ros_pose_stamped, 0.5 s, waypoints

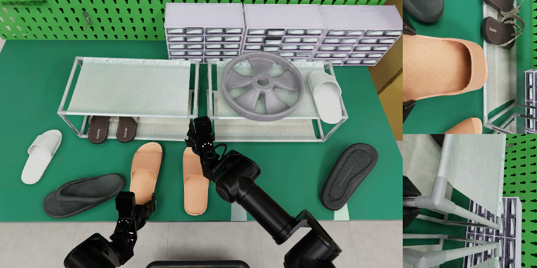R 626 25 140, 90 24 -37, 26 -96 1, 12. L 385 207 50, 82 -3 -57, -4 -100 0, 80. Camera 153 1 969, 46 0 -89, 2 -100 1
right_pose: {position: {x: 0.6259, y: 0.0246, z: 0.1402}, orientation: {x: -0.821, y: -0.112, z: -0.555, w: 0.072}}
right_gripper: {position: 0.0121}
left_pose: {position: {x: 0.3852, y: 0.2067, z: 0.0501}, orientation: {x: 0.885, y: -0.017, z: 0.466, w: 0.010}}
left_gripper: {position: 0.0802}

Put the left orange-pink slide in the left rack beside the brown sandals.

right_pose: {position: {x: 0.6258, y: 0.0246, z: 0.1401}, orientation: {x: -0.821, y: -0.112, z: -0.555, w: 0.072}}
right_gripper: {position: 0.0000}
left_pose: {position: {x: 0.5856, y: 0.2025, z: 0.0535}, orientation: {x: 0.878, y: -0.014, z: 0.478, w: 0.008}}
left_gripper: {position: 0.0391}
